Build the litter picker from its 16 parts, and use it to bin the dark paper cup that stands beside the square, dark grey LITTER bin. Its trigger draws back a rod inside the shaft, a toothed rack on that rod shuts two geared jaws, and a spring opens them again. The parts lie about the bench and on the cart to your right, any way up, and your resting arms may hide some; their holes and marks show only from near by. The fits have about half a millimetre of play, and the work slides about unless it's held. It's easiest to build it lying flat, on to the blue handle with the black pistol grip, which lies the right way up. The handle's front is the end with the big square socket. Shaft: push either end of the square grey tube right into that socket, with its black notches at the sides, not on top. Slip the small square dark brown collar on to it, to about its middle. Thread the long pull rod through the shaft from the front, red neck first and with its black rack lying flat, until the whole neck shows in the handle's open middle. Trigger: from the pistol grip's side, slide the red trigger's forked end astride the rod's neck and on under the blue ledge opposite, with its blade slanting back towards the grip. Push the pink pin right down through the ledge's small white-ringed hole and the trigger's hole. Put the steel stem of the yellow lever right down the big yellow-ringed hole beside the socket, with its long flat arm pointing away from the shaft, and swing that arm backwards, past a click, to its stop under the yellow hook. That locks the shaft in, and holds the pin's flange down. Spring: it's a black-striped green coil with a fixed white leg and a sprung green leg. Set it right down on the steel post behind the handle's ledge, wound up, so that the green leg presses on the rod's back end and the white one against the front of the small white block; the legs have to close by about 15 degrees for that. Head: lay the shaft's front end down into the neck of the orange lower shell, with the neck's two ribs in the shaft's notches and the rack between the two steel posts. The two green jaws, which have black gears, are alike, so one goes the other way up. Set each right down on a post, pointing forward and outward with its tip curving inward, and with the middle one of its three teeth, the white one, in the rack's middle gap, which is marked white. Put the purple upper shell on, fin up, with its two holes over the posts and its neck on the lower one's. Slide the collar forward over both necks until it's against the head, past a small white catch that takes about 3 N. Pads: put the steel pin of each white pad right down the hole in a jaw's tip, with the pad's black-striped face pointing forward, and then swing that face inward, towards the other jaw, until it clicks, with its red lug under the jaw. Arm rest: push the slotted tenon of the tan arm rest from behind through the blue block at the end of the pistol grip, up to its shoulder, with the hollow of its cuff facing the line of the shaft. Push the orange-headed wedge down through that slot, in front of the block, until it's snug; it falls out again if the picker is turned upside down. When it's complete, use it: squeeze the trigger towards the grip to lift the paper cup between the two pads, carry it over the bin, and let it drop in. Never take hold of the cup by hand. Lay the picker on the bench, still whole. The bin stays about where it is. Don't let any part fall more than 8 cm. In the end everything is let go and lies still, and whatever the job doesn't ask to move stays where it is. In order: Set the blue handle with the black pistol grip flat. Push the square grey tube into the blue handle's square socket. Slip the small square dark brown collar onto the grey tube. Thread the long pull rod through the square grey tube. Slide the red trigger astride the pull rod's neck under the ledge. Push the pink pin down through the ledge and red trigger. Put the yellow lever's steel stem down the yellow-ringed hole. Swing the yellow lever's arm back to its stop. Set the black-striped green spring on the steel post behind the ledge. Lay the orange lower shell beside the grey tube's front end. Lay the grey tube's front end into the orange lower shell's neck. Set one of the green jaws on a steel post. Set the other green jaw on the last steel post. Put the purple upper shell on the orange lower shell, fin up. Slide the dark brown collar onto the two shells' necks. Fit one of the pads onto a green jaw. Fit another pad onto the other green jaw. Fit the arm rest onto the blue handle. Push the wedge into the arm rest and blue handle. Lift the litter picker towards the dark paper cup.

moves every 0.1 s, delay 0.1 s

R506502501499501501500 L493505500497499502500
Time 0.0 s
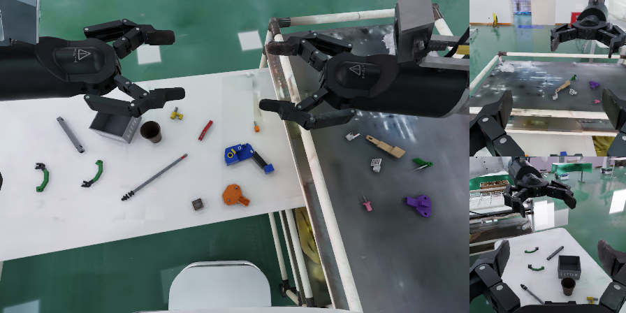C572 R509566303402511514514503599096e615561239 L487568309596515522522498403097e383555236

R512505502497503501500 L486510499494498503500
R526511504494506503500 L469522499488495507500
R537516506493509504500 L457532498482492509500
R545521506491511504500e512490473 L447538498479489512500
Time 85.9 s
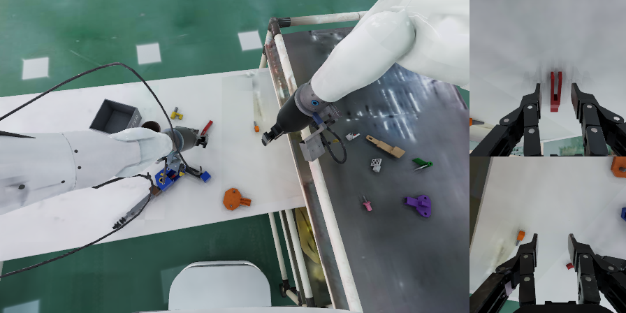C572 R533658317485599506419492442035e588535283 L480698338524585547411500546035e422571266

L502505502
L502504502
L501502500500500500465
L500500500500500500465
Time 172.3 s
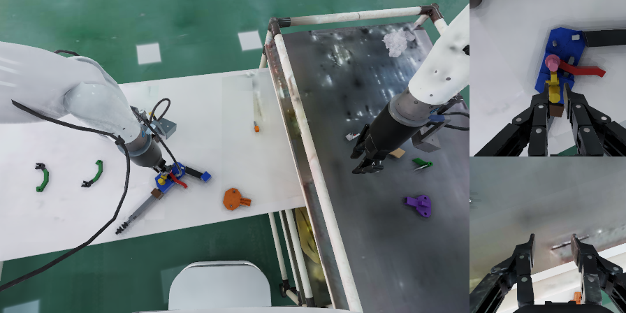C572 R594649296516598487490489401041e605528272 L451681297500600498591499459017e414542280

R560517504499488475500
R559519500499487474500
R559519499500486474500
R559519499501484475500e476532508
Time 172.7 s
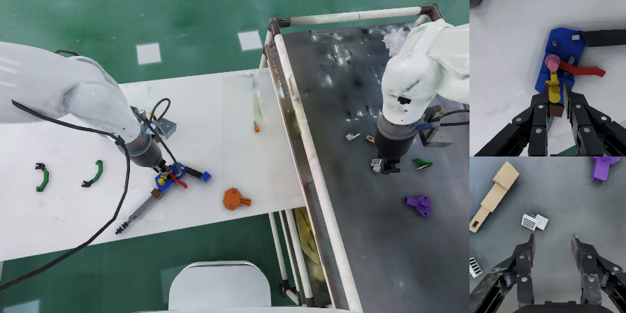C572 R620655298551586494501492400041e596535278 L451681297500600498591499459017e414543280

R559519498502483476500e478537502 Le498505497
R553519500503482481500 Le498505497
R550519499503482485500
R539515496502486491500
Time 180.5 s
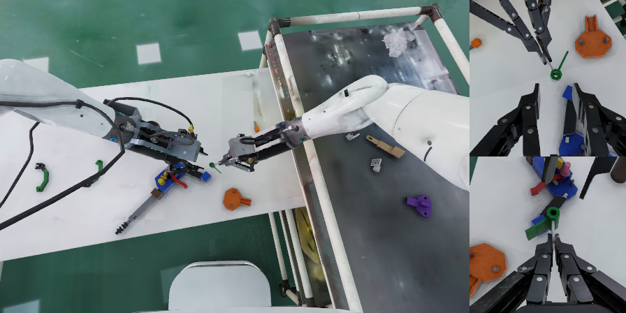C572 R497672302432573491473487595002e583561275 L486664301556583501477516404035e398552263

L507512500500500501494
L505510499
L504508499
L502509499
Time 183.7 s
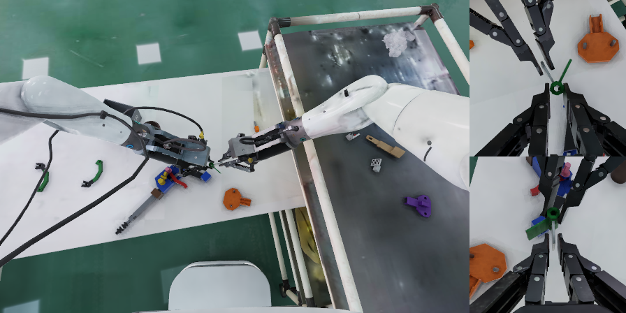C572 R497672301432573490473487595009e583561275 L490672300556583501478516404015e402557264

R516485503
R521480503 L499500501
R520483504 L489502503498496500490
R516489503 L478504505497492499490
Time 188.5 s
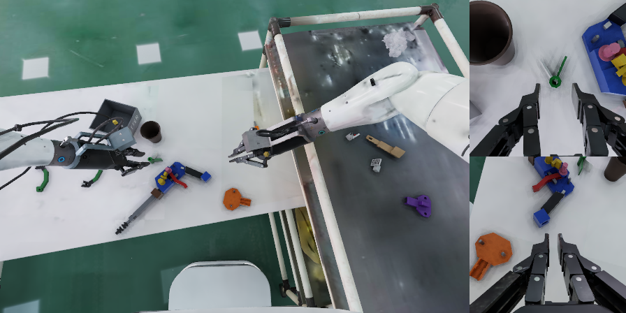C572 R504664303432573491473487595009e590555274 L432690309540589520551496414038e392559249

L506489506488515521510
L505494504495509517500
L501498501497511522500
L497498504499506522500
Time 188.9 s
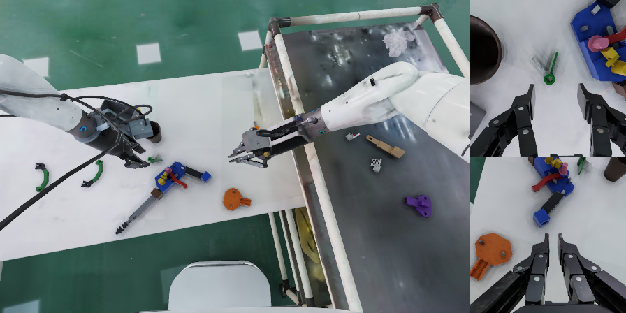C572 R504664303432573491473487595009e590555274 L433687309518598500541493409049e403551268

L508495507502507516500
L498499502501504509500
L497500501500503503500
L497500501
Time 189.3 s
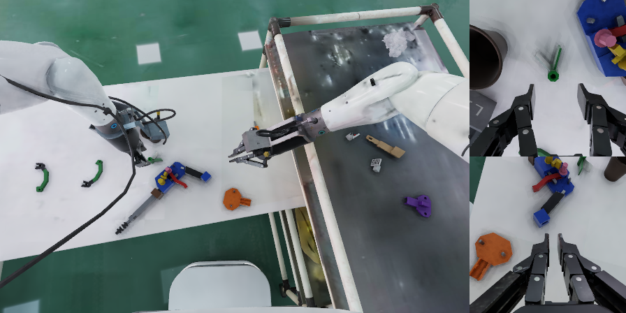C572 R504664303432573491473487595009e590555274 L434686310499600500536500407049e412547277

L497499501
L498499500
L497499500
L498500501
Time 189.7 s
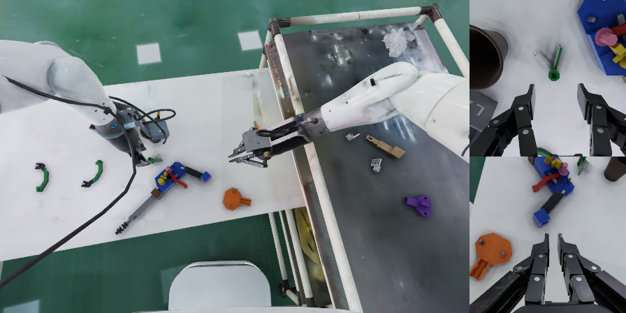C572 R504664303432573491473487595009e590555274 L434686310499600500535500406049e412547277

hold
hold
hold
hold
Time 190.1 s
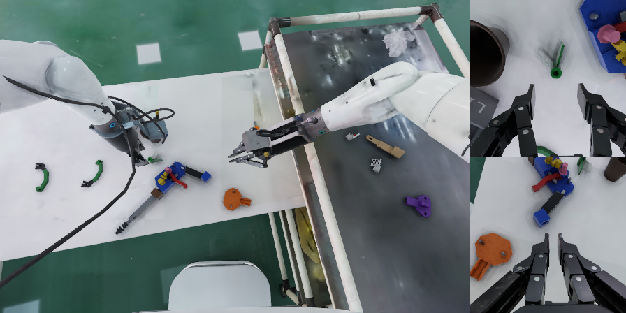C572 R504664303432573491473487595009e590555274 L433686310499600500536500407049e412547277

hold
hold
hold
hold
L501505499500499500487
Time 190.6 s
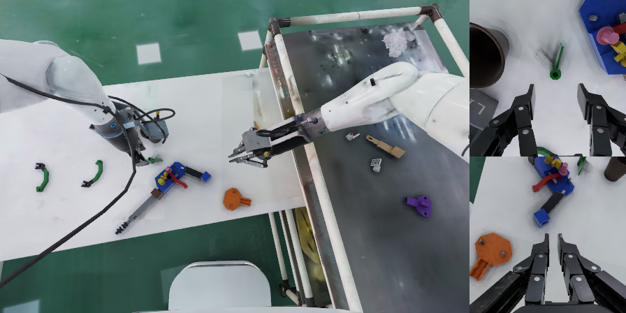C572 R504664303432573491473487595009e590555274 L434686310499600500535500406049e412547277

L501511499500498500487
L502514500500498500491
L502512501
L502510501
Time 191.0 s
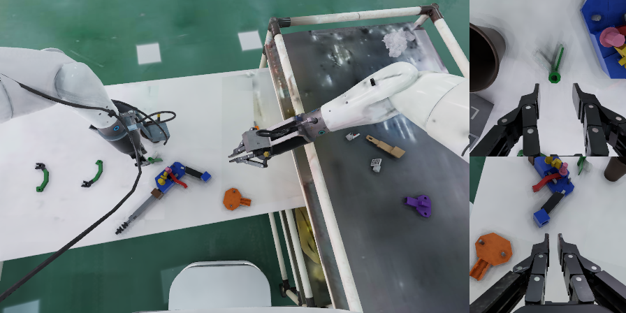C572 R504664303432573491473487595009e590555274 L434690310499600500537500407037e414550276

L501508501
L501506501
L501506501
L501507501
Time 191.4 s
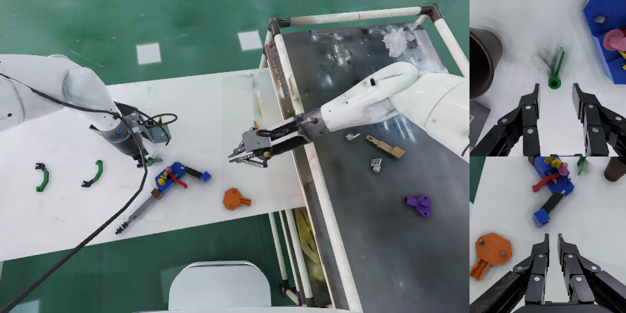C572 R504664303432573491473487595009e590555274 L434693310499600500537500407037e416552276

L501507501
L501505501
L501502502500499500462
L500500502500499500462
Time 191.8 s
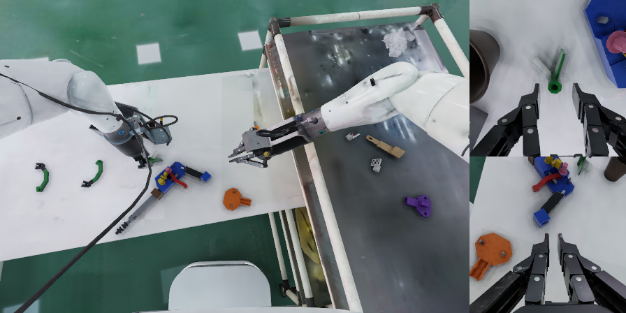C572 R504664303432573491473487595009e590555274 L434695310499600500538500407032e417554276

L501500501500500500473
L500500500500500500486
L500500500501500500486
L500500500501500500486
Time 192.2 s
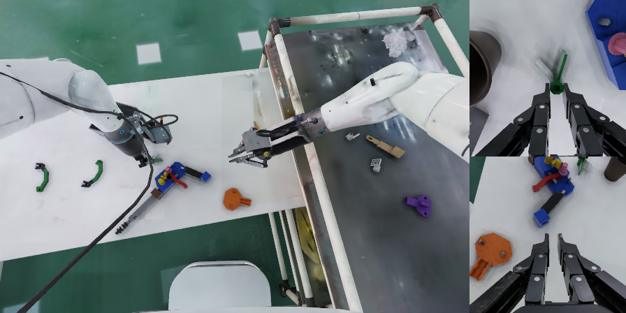C572 R504664303432573491473487595009e590555274 L435695310499600500538500408014e417554276

L497500501
L496500501
hold
hold
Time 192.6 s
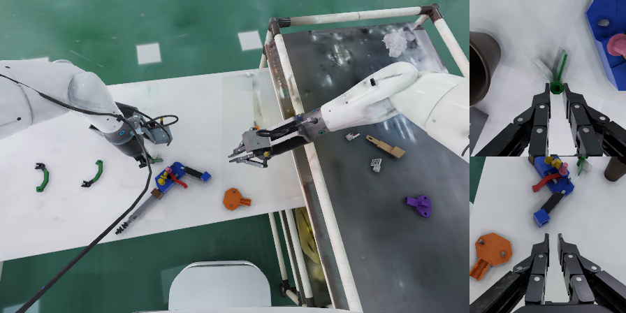C572 R504664303432573491473487595009e590555274 L434695310499600500538501407014e417554276

hold
hold
R499503499503496499500 L504493499499504500490
R497505498505491497500 L507486499499509500490
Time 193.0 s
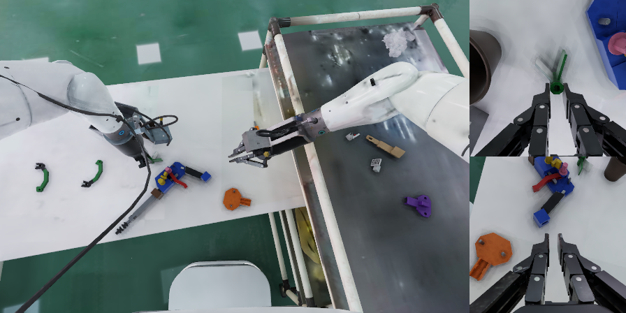C572 R504664302432573490472487595009e590555275 L434695310499600500537501407014e416553276

R493509497510481494500 L516471498499518499490
R489511497514472492500 L520460495498525499490
R485513495517467492527 L524464496499530499490
R483514495519464493527 L526474495499533499490
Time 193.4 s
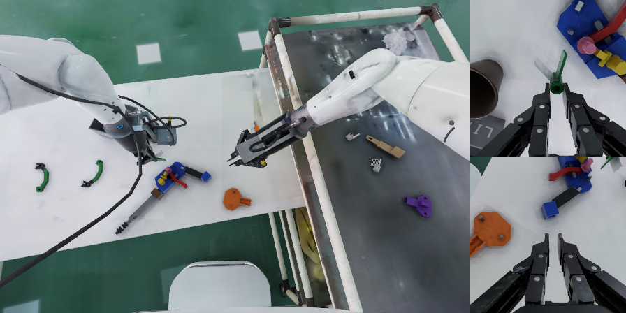C572 R504669301443581484445477580013e582553280 L441683309500600499509499400014e415546279

R484515495520463494528 L527497493499534500490
R484515496521463495514 L530513495500533499490
R484514496522463497508 L524519494501525499490e516518500
R485514496522463498500 L515517497501515500490
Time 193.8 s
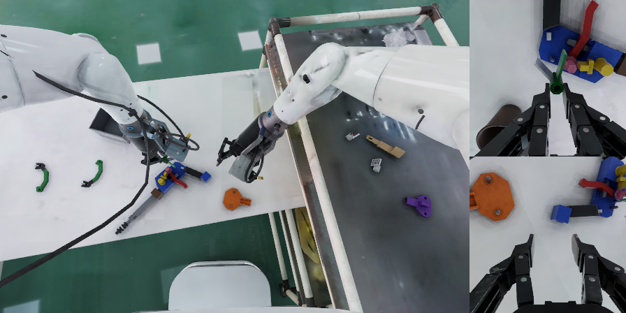C572 R499675298459590483412466533044e571551285 L451682308500600499463499407014e420545281

R486515497523464499500e493505500 L509509499500507500490
R485515497523463501500e497508497 L507503500
R485516495523463502500 L503500500
R488517494524464502500 L503500499
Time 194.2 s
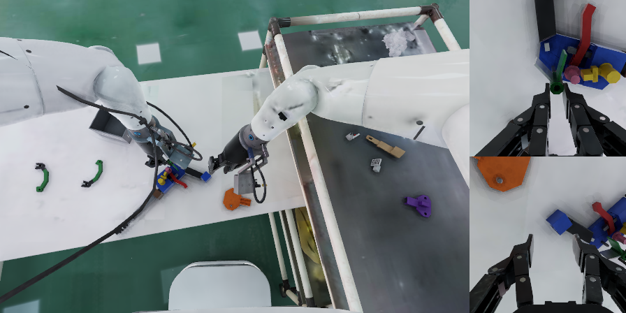C572 R494681297466594494410466474045e569552285 L453686307499600499455499411014e422548281

R485514493523466504500 L503500499
R486513494522468505500e513522486 L503500499
R492510496516477504500e514523484
R497509495510486502500 Le497505497
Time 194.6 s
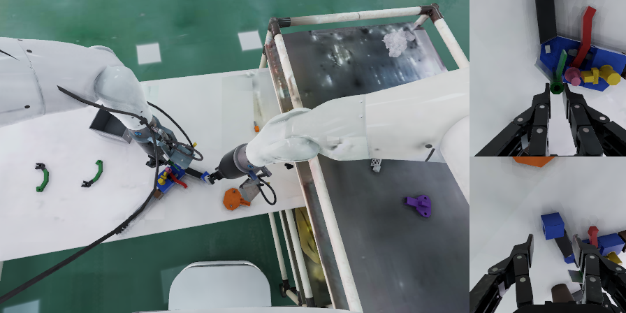C572 R489687295461592507435478427045e571556282 L454686307500600499455499411014e422548281

R498504498504494501500 Le497505497
R497501498 L497500500
L497500501
hold
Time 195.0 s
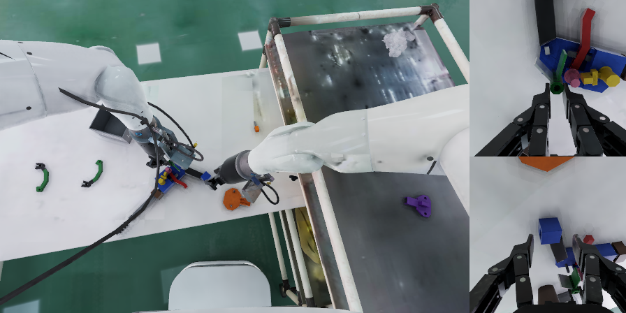C572 R489688294459591508442481421045e573559280 L454686307500600499455499411014e422549280

hold
hold
hold
hold
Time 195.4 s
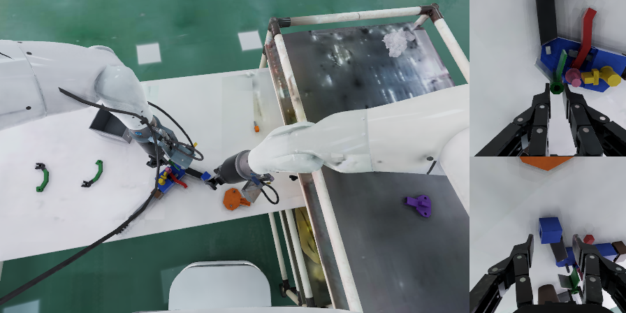C572 R489688294459591509442481421045e573559280 L454686307500600499455499411014e422550280

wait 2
R498504501502501500500
R496507501503502499500
R495512499504502499500
R494514500504502499500
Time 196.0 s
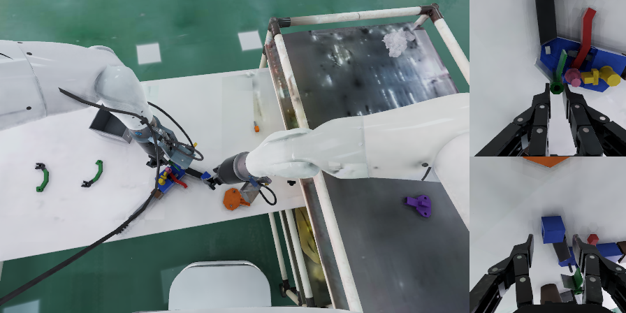C572 R488690296460591513440484421045e573562278 L454686307500600499455499411014e422550280

R495512498503501499500
R496510498e497517488
R496508500501501500500e498515488
R498509499501503500500
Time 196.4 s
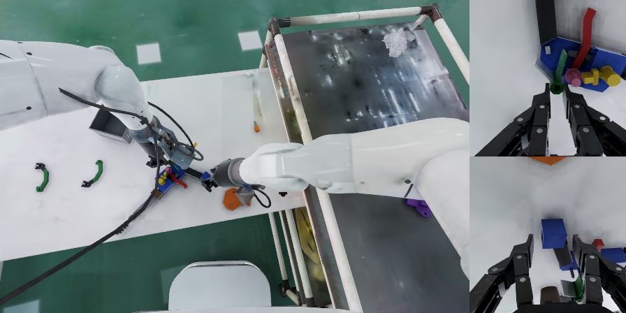C572 R486694296461590517439488421045e571569273 L454686307500600499455499411014e422550280

R498508499
R498505499
R498504501501500500500
R496505501502500500500
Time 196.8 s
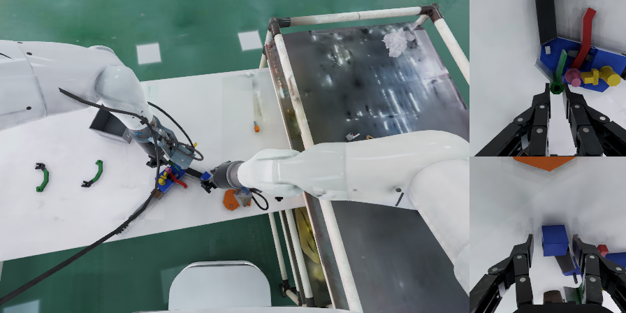C572 R485697296461590519438489422045e570573271 L454686307500600499455499411014e422550280

R497505500
R498502499500501500477
R500500500500501500477
R499500501500501500483
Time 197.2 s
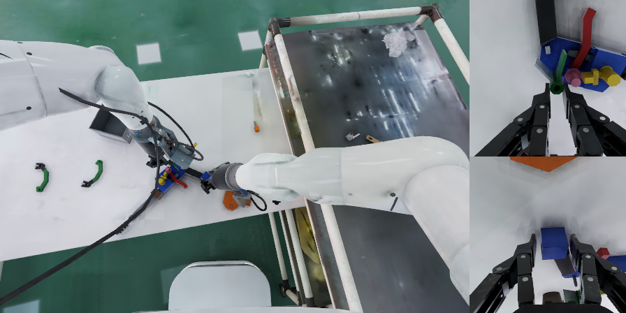C572 R484698296461590520438491422035e569574269 L454686307500600499455499411014e422550280

R500500500500501500493
R500500500499500500493
R500500499499500500493
Re501503497
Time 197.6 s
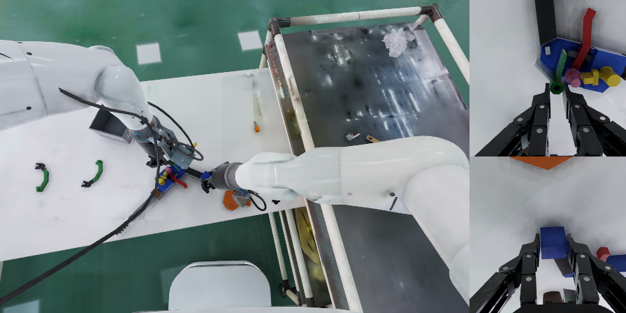C572 R484698297461590520438490423030e569574269 L454686307500600499455499411015e422550280

Re501503496
hold
hold
hold
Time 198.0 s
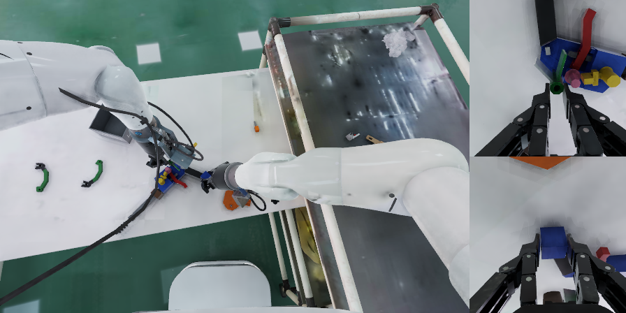C572 R484698296461590520437490423030e569575269 L454686307500600499455499411015e422550280

hold
hold
hold
hold
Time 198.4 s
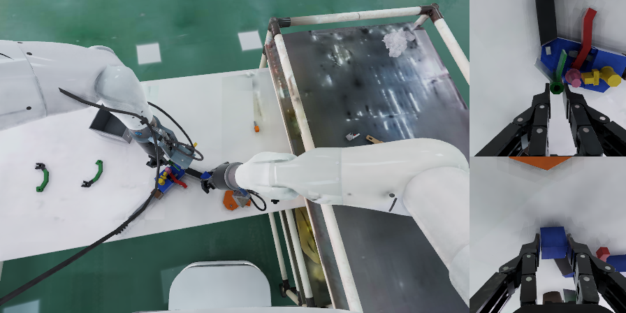C572 R484698296461590520437490423030e569575269 L454686307500600499455499411015e422550280

L500502500500501500490
L500504500
L501505500501501499490
L503504500
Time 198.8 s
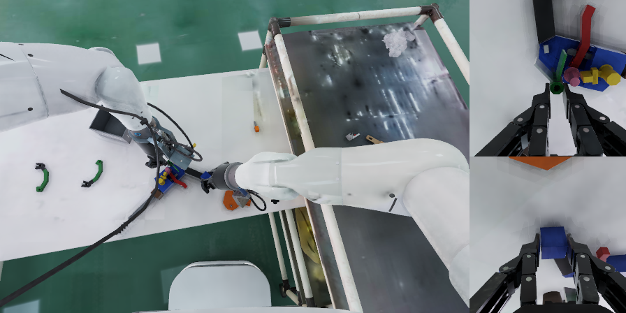C572 R484698296461590520437490423030e569575269 L454687307500600499454499411015e422550280

L501504500
L501503500
L501503500
L503504500
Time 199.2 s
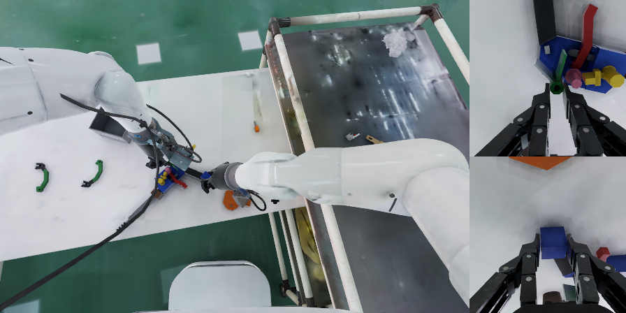C572 R484698296461590520437490423030e569575269 L454688307500600500454500411015e422551279

L502505500
L501506500
L501506500
L501505500
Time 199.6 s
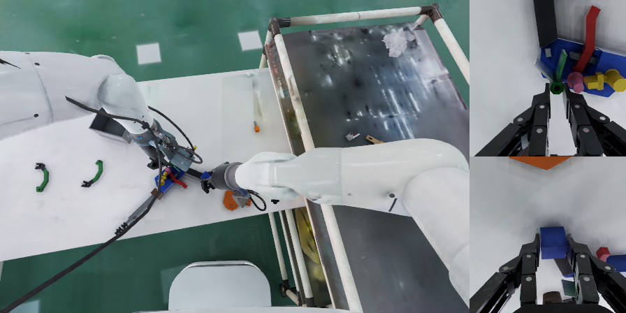C572 R484698296461590520437490423030e569575269 L454690307501600500453500412015e423552279

L501504500
L501503500
hold
Le502505498
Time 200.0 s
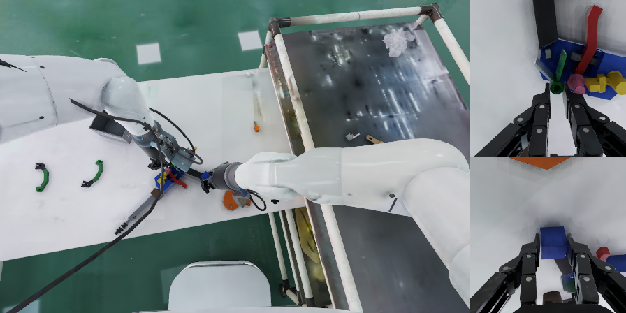C572 R484698296461590520437490423030e569575269 L454691307501600500453500411015e423553279

Le502505498
hold
hold
hold
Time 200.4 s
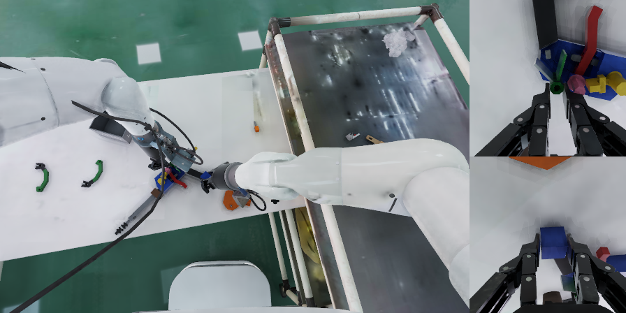C572 R484698296461590520437490423030e569575269 L454691307500600500453500412015e423554278

L500500500500507500490
L501500501500515500490
L501500501500517500490
L501500501500516501490
L501500501500516501490
